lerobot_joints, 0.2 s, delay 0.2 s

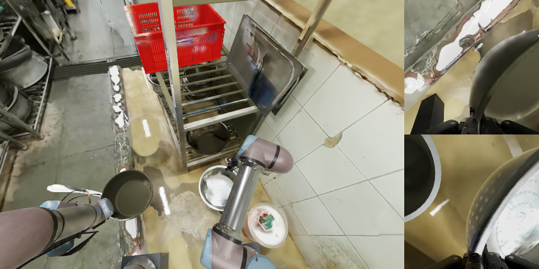R joints 60 -11 82 -140 -74 261, 575 -308 148, -16 41 -90, -90 32 31, 5. L joints 120 -66 141 -154 -110 152, 258 419 459, 1 -39 -92, 87 -46 20, 4. Camera 133 -9 1432, 53 -8 -85, -8 -100 4
{"right_j1.pos": 60.1, "right_j2.pos": -10.6, "right_j3.pos": 82.1, "right_j4.pos": -140.1, "right_j5.pos": -74.2, "right_j6.pos": 260.7, "right_grip.pos": 5, "left_j1.pos": 119.9, "left_j2.pos": -65.6, "left_j3.pos": 141.0, "left_j4.pos": -154.4, "left_j5.pos": -109.9, "left_j6.pos": 152.3, "left_grip.pos": 5}

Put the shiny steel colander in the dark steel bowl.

{"right_j1.pos": 54.8, "right_j2.pos": -30.6, "right_j3.pos": 98.8, "right_j4.pos": -142.0, "right_j5.pos": -68.5, "right_j6.pos": 282.7, "right_grip.pos": 0, "left_j1.pos": 119.9, "left_j2.pos": -65.6, "left_j3.pos": 141.0, "left_j4.pos": -154.4, "left_j5.pos": -109.9, "left_j6.pos": 152.3, "left_grip.pos": 0}
